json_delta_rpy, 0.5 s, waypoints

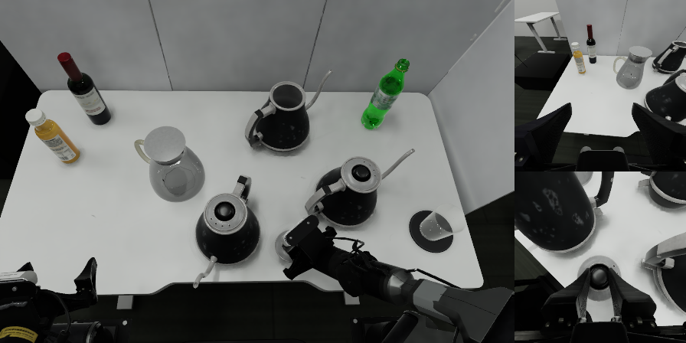R 203 -113 65, 44 42 -79, 68 -73 -1, 29. L 113 316 235, 83 7 -55, 8 -100 1, 100. Camera -3 2 850, 45 -4 -89, 0 -100 4

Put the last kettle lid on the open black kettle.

{"right": {"position": {"x": 7.5, "y": 4.3, "z": 8.0}, "rotation": {"roll": 1.0, "pitch": -2.1, "yaw": 0.0}, "grip": 0.24}, "left": {"position": {"x": 0.1, "y": -0.1, "z": -0.1}, "grip": 1.00}}
